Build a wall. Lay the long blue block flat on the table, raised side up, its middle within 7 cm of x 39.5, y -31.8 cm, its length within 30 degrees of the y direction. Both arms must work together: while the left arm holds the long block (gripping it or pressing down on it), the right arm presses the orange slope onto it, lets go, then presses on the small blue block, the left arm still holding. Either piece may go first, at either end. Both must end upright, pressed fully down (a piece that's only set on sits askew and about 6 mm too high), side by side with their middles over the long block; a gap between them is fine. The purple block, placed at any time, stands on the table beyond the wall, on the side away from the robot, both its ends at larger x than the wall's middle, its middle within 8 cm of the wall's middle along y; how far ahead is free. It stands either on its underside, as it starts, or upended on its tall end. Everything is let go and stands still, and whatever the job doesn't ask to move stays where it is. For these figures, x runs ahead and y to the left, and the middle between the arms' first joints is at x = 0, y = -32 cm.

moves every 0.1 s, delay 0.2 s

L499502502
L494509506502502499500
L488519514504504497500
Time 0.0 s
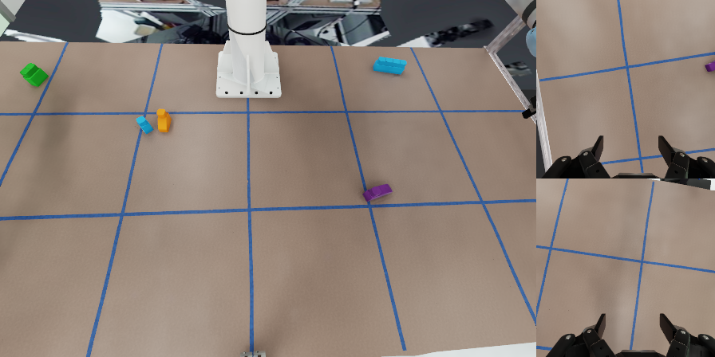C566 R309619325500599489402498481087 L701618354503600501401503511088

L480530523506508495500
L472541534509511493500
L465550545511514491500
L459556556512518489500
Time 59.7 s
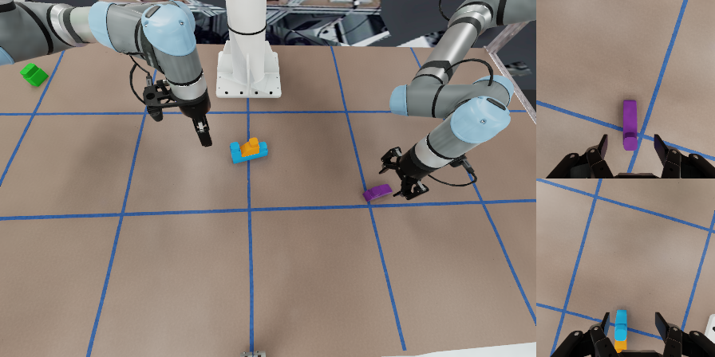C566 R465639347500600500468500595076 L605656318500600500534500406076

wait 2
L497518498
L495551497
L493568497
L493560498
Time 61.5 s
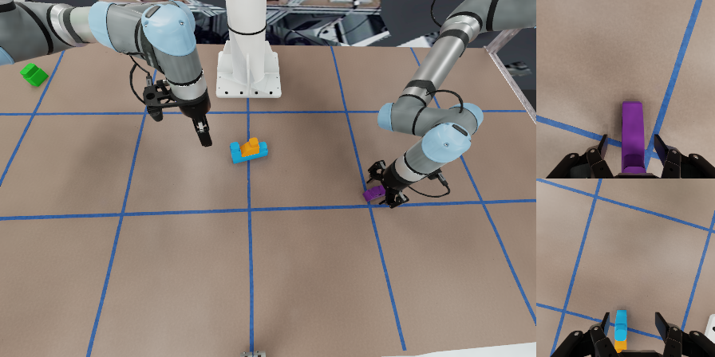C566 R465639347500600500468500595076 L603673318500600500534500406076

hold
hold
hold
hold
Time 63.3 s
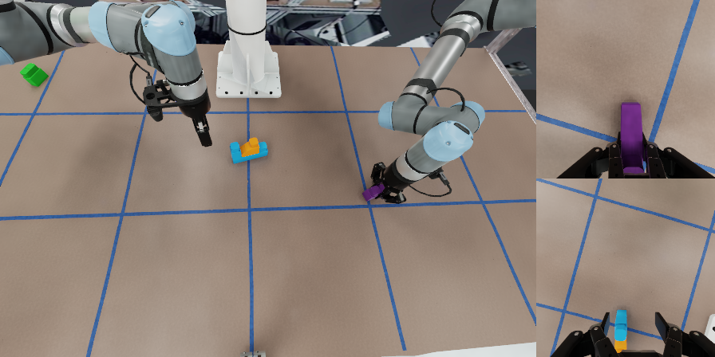C566 R465639347500600500468500595076 L602671318500600500534500406032

L440452496
L435452497
L433453498
L440458498
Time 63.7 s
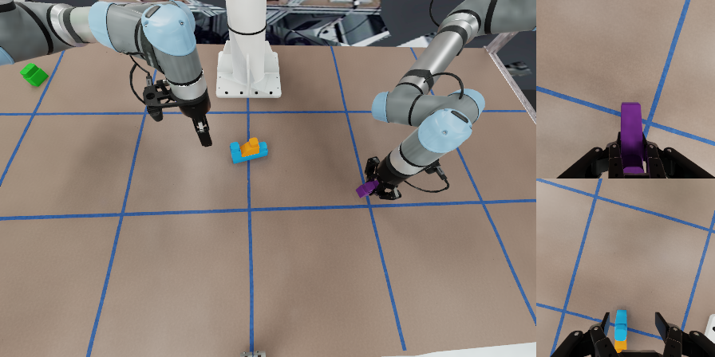C566 R465639347500600500468500595076 L591661317500600500534500406032

L447463498
L463474499
L476483499
L487491499
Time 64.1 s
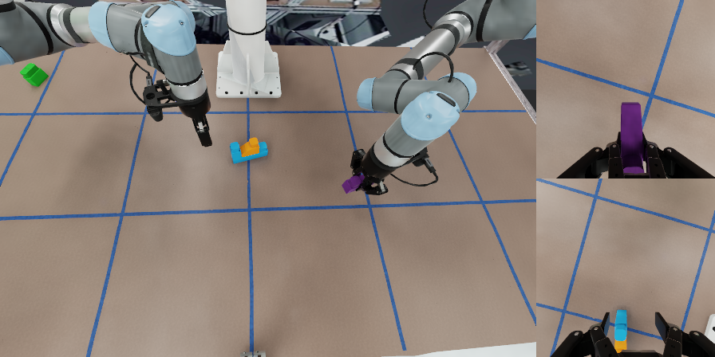C566 R465639347500600500468500595076 L576651316500600500534500406032

L494496499
L497498499
hold
hold
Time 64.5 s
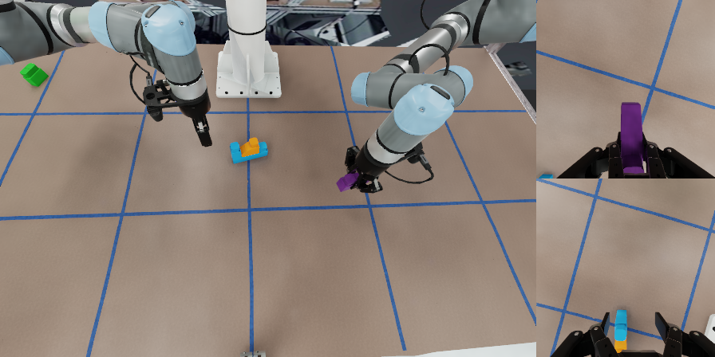C566 R465639347500600500468500595076 L572648316500600500534500406032

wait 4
L493504498
L470515492
L437530485
L399544481
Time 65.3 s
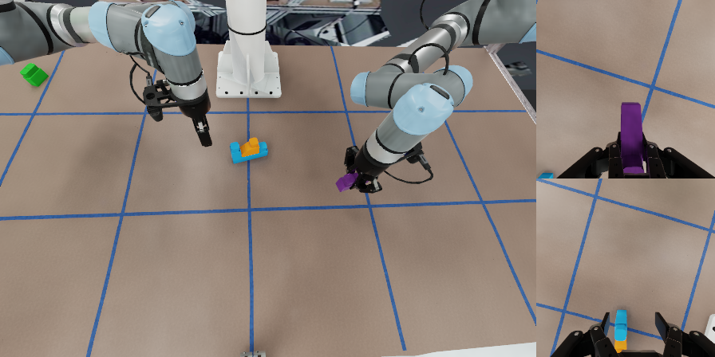C566 R465639347500600500468500595076 L571648316500600500534500406032

L366554483
L387544488
L373543496
L369539504
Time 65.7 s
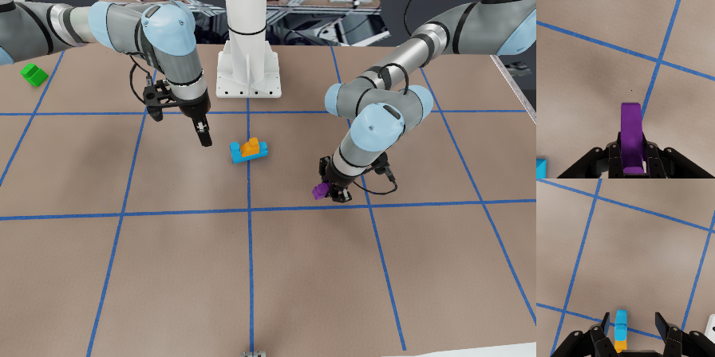C566 R465639347500600500468500595076 L551657312500600500534500406032

L396529506
L400525510
L421518511
L444512509
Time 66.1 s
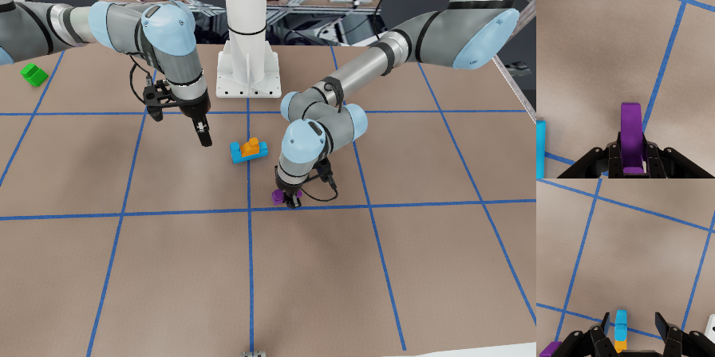C566 R465639347500600500468500595076 L522667311500600500534500406032

L464507507
L481504504
L490502502
L495501501
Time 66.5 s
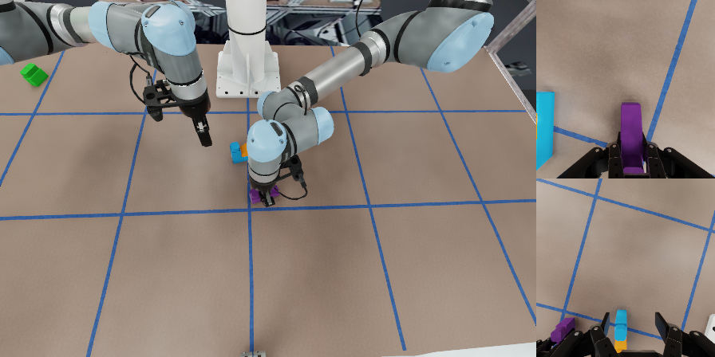C566 R465639347500600500468500595076 L507670313500600500534500406032

L498501501
hold
hold
hold
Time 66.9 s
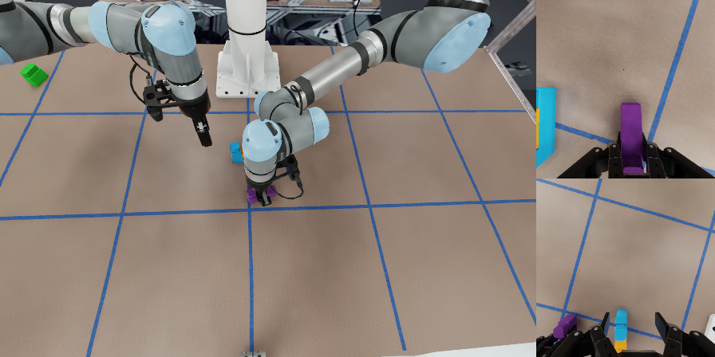C566 R465639347500600500468500595076 L505670314500600500534500406032

hold
L501501500
L501502500
L501503500
L501504500
L501505500
L501505500
L501504500
L500504500
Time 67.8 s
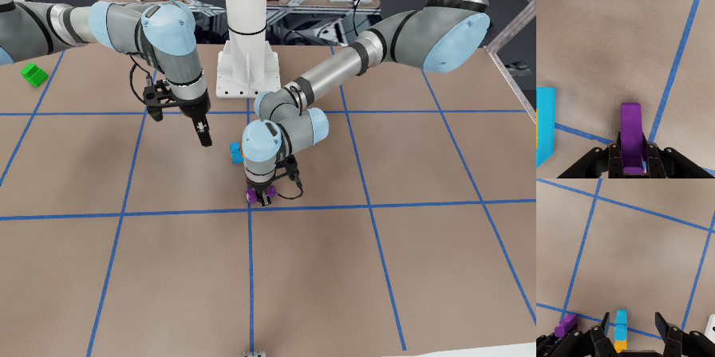C566 R465639347500600500468500595076 L505671314500600500533500406032

L500504500
L500504500
L500504500
L499503500
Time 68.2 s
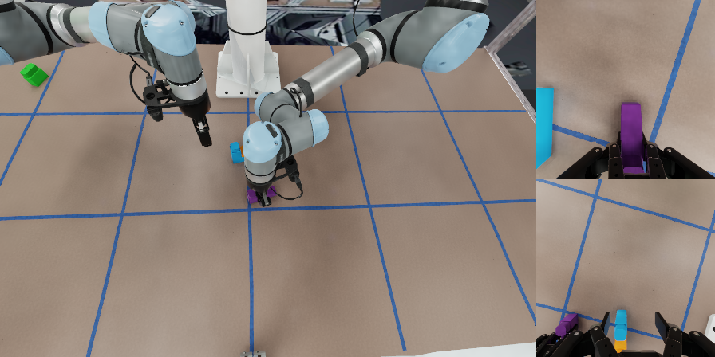C566 R465639347500600500468500595076 L505672314500600500534500406032

L499503500
L499503499
L499504499
L500500500
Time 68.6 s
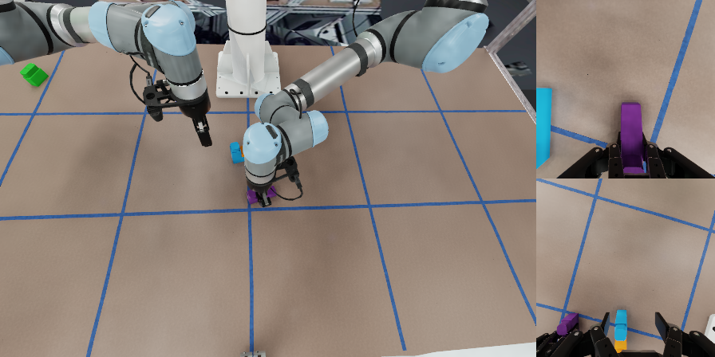C566 R465639347500600500468500595076 L505673314500600500534500406032

L500500500
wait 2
L500500500500500500540
L500500500500500500540
L500500500500500500540
